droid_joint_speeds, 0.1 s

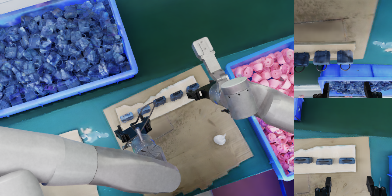R joints 33 57 -47 -121 123 43 -73, 399 -211 137, 42 5 -91, 12 -99 1, 63. L joints -104 5 126 -119 23 41 -69, 359 19 125, 58 7 -81, -13 99 -1, 63. Camera 159 35 1098, 26 -8 -96, -30 -95 0

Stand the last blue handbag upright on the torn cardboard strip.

[0.00, 0.00, 0.00, 0.00, 0.00, 0.00, 0.00, 0.08, 0.01, 0.00, 0.01, 0.02, 0.00, -0.01, 0.01, 0.09]
